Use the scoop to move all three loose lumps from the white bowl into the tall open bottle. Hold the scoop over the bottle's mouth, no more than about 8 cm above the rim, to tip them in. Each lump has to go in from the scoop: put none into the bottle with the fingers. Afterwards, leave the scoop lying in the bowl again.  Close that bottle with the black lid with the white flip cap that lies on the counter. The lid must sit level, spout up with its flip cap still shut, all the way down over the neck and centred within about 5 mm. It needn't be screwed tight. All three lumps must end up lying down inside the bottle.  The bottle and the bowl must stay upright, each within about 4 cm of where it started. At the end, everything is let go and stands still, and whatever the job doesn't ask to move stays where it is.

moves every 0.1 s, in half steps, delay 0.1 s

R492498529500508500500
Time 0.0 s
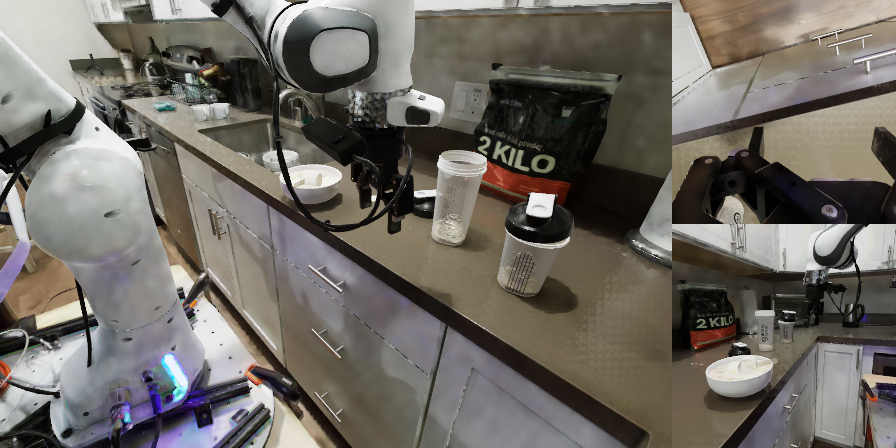C530 R519579376506600504457499590088e411468335

R483496558502516501500
R474494582502522501500
R470494595504526501493
R470494600504528501493
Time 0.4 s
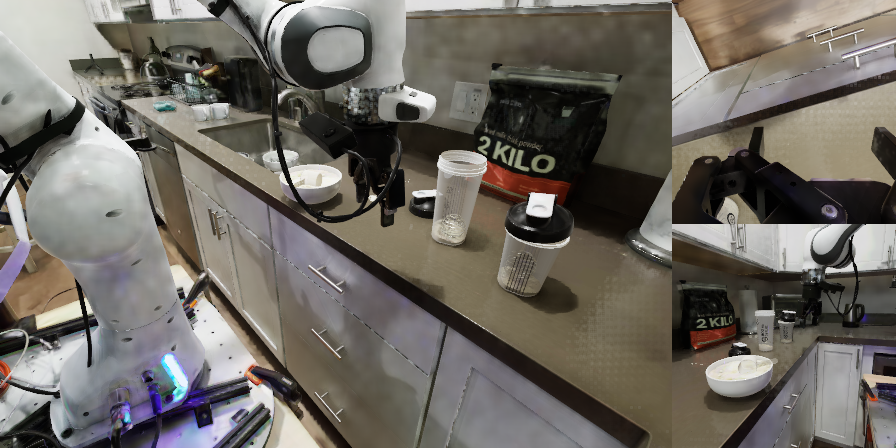C530 R517578383507600504463499593087e411468335

R473494597504528501495
R477492598504528499500
R479492599506530500500
R481492599506530500500
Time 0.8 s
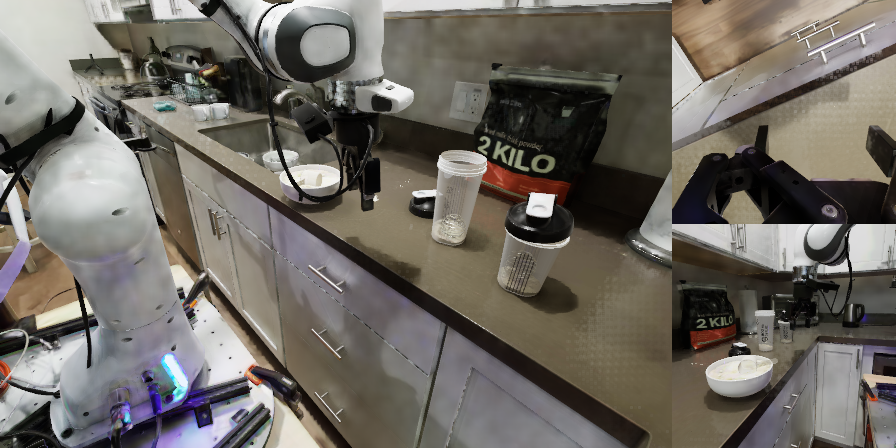C530 R511578397507600504475498597081e411468337

R480492601506530502494
R479494603506530502494
R479494603506528502500
R479496603504528501500
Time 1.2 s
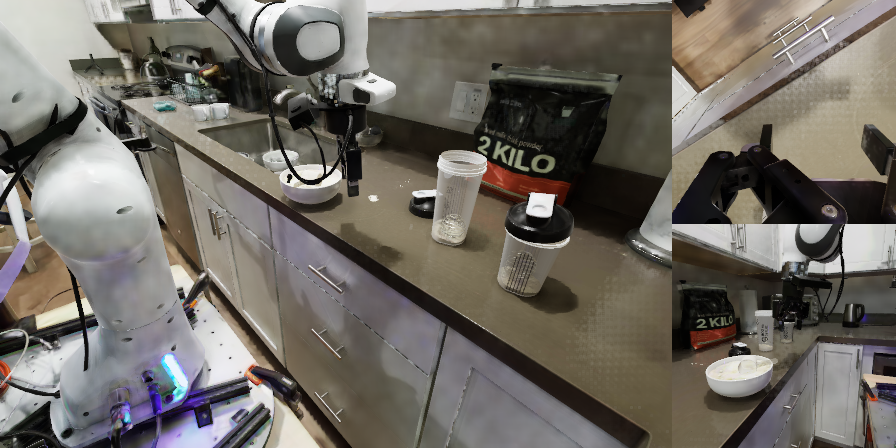C530 R507577410508600505489496599075e413467341

R479496605504530501500
R479496603506530502500
R479496605506530502496
R478498607506530502500
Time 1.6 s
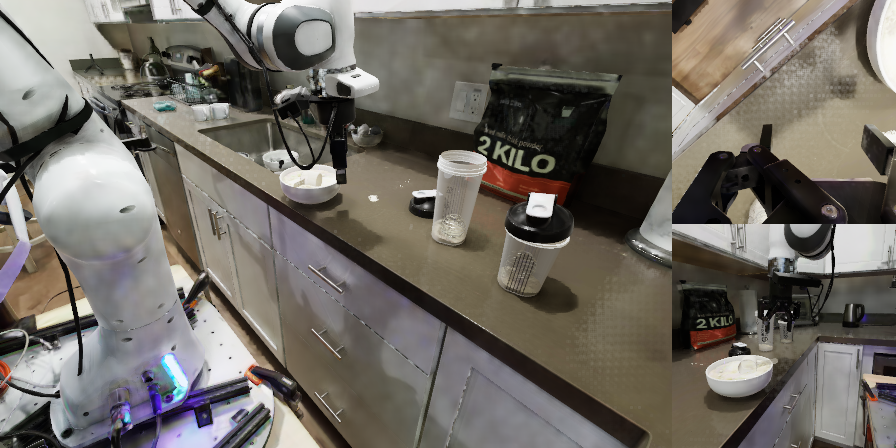C530 R503576424509599505502494600075e416467345

R479498605506528502500
R477500609506528502500
R476502606508528503500
R478502601505528504500
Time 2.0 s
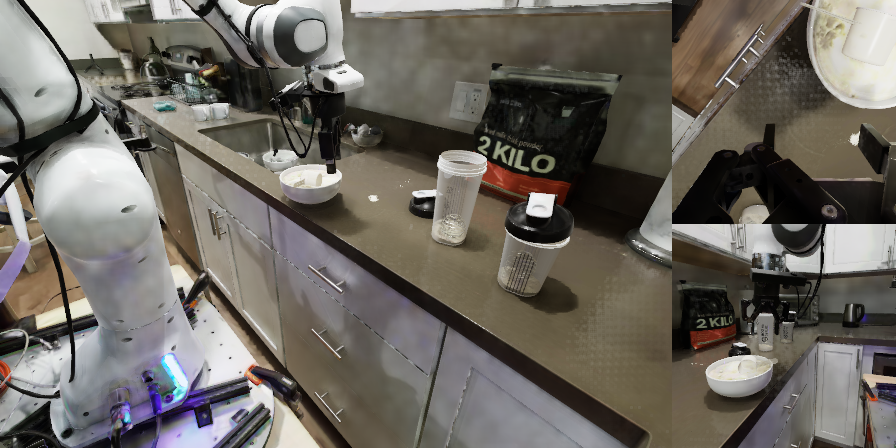C530 R499576438510599506515492599071e420466350

R487504576503522503500
R491504567503518503500
R494506557502516501500
R495506554502516501500
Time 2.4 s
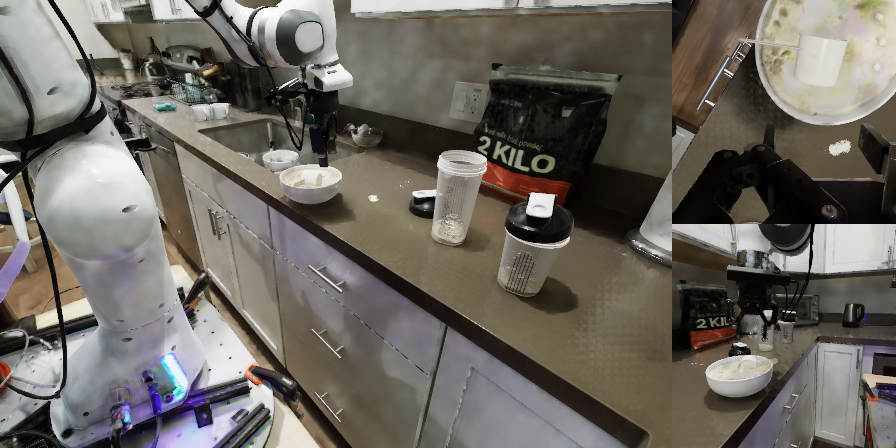C530 R495576448509599507525491596071e424466355

R496506547503514499500
R497504544501512498500
R498504535501510498500
R498502533501508498500
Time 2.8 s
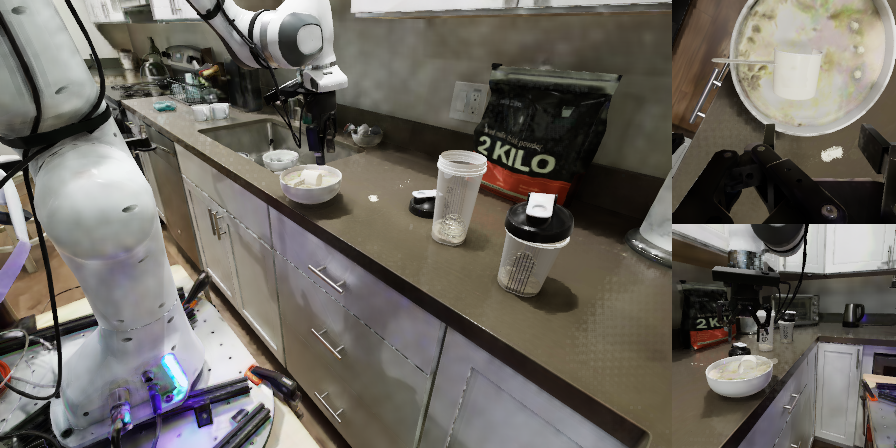C530 R494577454509599507531490595071e426467357

R499502532501508498500
R499502532501508498500
R498502529501506498500
R499502525
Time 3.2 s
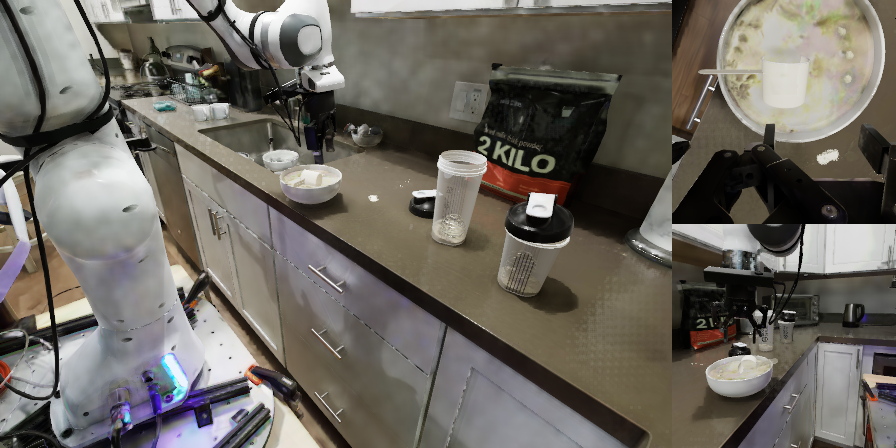C530 R493578457509599507534490594071e428467359

R501500520
R503500516
R504498512
R502498511
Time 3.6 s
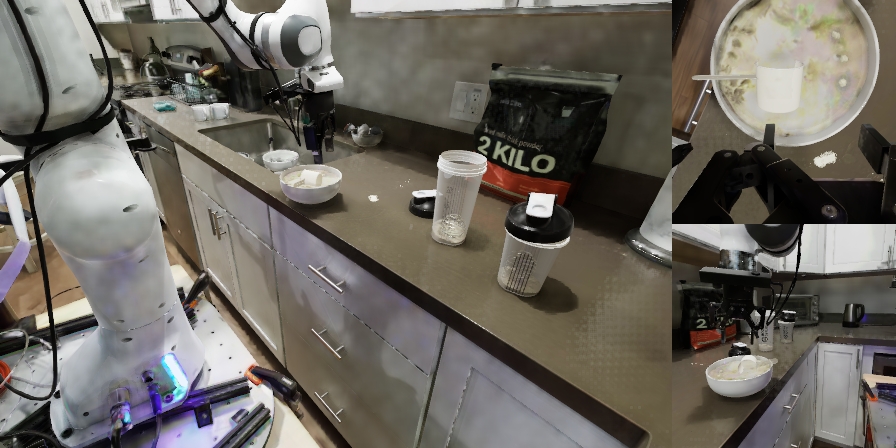C530 R493578458509599507535490593071e429467360

R502498511
R502498511
R502498511
R502498511
R503500510
R502500507
R501502504
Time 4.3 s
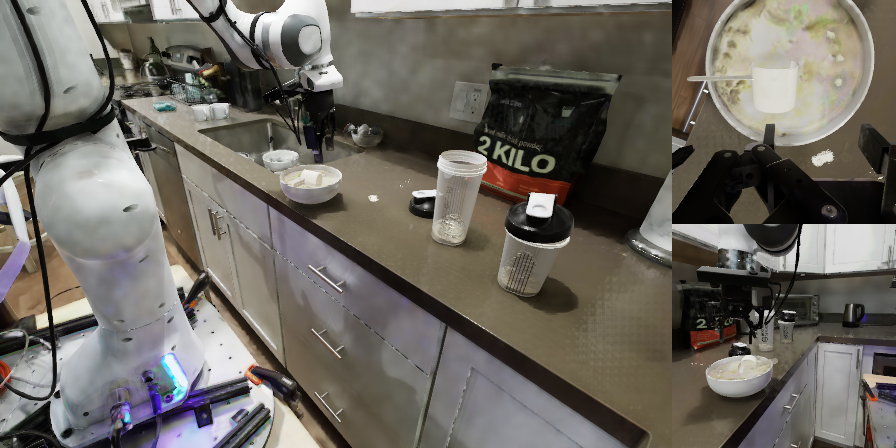C530 R493578459510599507535490593071e429467360

hold
hold
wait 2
R481506482500502500500
R460510464
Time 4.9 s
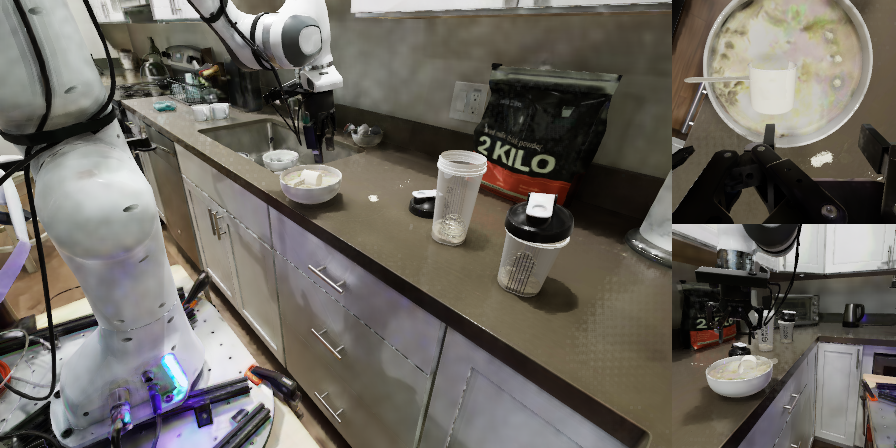C530 R493578460510599507535490593071e429467360

R451526452500504500500
R447534447
R463542455502504501496
R478544467
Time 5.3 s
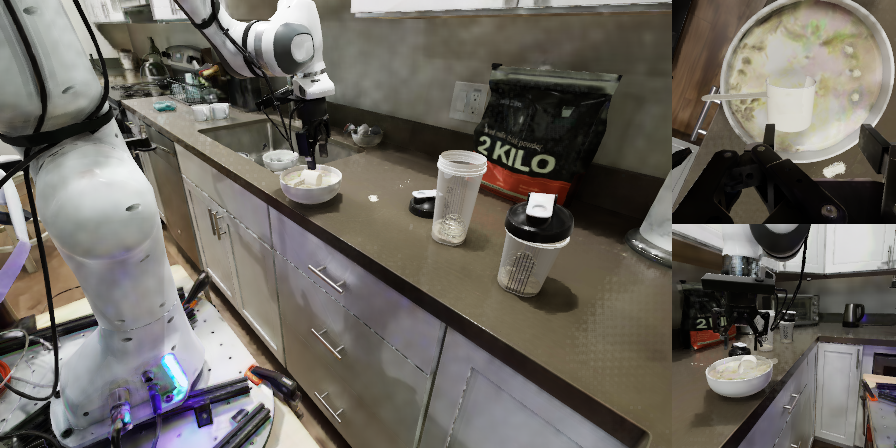C530 R488583456510599506536491593070e428467359

R489534477
R493530485
R495528490
R497526490
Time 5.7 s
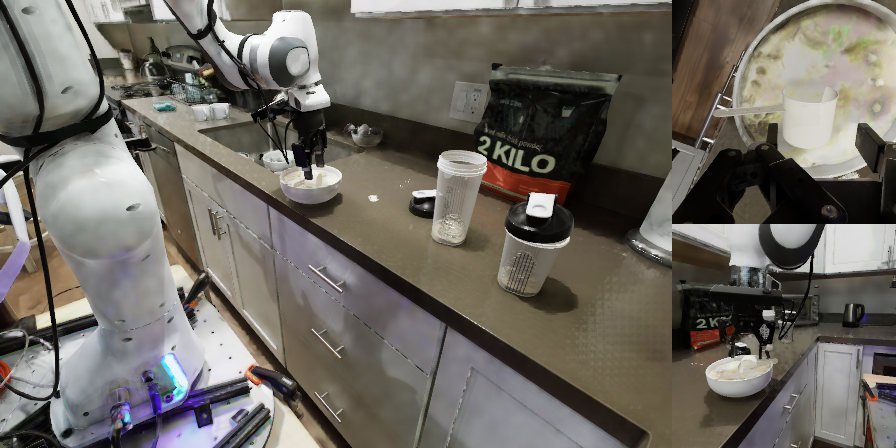C530 R487587454510599506536490593067e427467359

R497526490502502501495
R499524491502502501495
R499524491
R500524489
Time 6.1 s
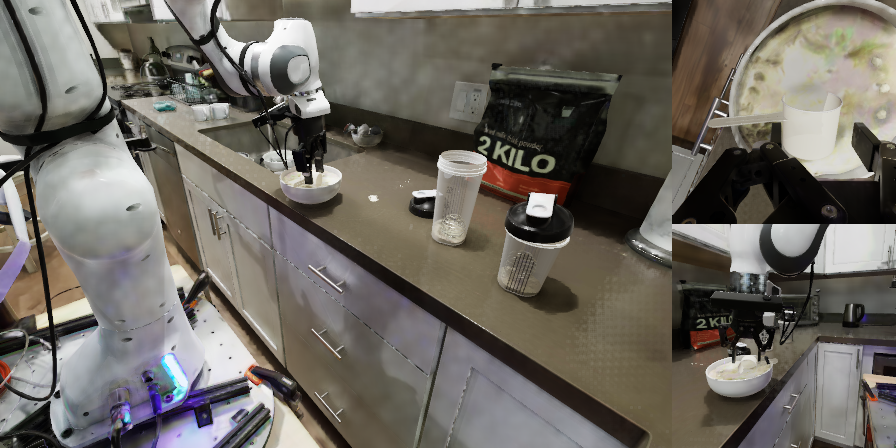C530 R487590455509599507537490592061e429467360

R500524489
R500518489
R500512487
R500506487
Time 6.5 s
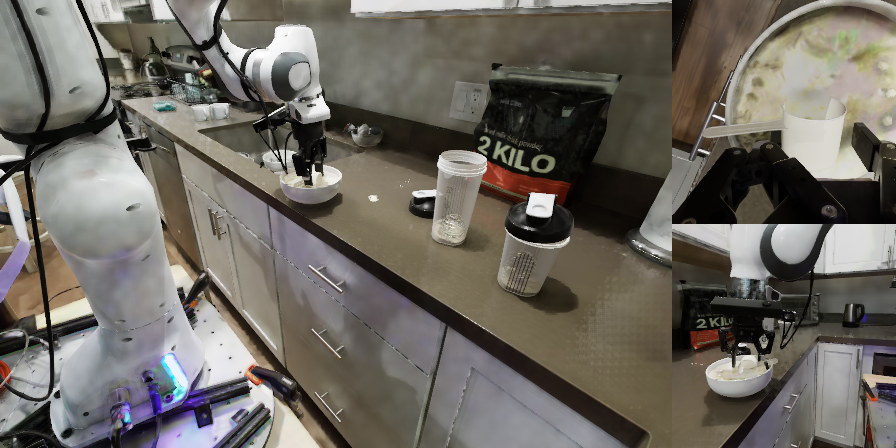C530 R486593455509599507537490592061e431467362

R500504487
R500504487
R501504485
R501504485
R501504485
R501504485
R501504485
R502502488
R504498489
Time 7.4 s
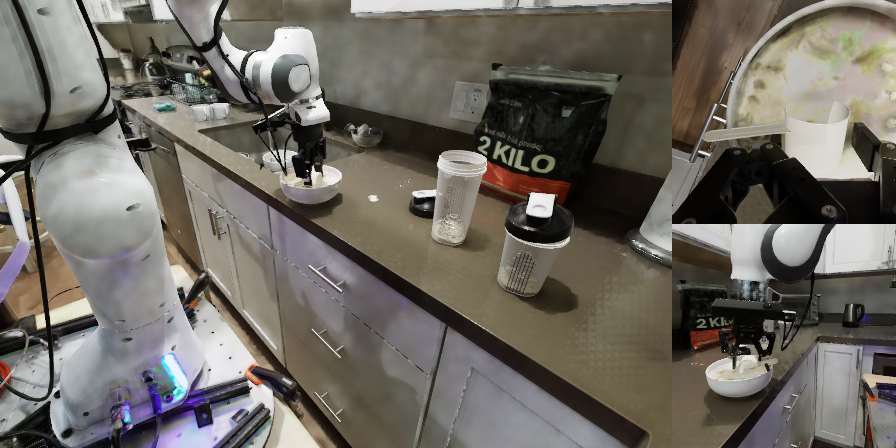C530 R486594454509599507537490592061e431468362

R503496492
R502494494
R502494494
R502494494
R502494494
R500494494
